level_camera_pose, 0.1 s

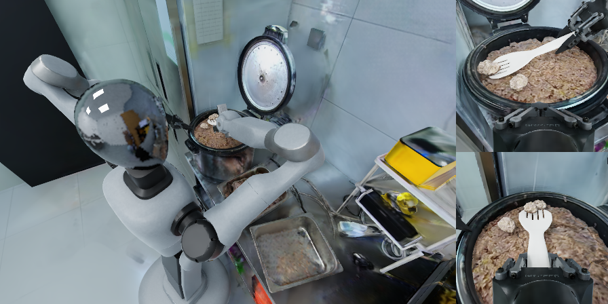R -46 708 843, -16 70 69, 96 -4 26, 34. L -207 730 870, 79 60 12, 14 1 -99, 0. Camera 1019, 0 73 69, 100 0 0
R489677461484570569596496526034 L448683468579560512514501401000

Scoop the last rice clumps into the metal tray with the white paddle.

R488677461484570569597496526000 L448684467578561511514500401000
